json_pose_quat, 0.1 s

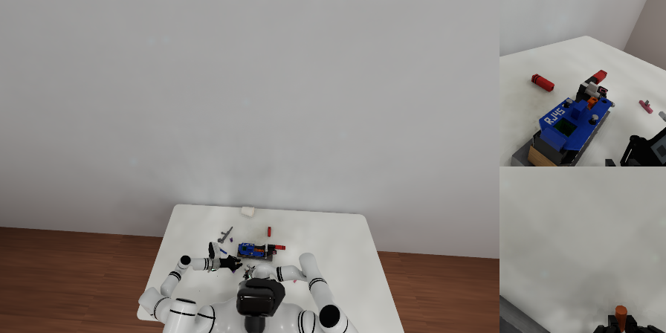R 263 48 18, 27 24 -93, -69 73 -1, 12. L 293 98 97, 21 -78 -59, -87 -43 26, 20. Camera -51 22 1338, 66 3 -75, 4 -100 0
{"right": {"position": [0.263, 0.048, 0.018], "rotation": [0.171, -0.364, 0.913, 0.064], "gripper": 0.012}, "left": {"position": [0.293, 0.098, 0.097], "rotation": [0.330, 0.787, -0.420, 0.310], "gripper": 0.020}}

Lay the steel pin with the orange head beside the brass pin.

{"right": {"rotation": [0.170, -0.364, 0.914, 0.061], "gripper": 0.023}, "left": {"position": [0.292, 0.098, 0.097]}}
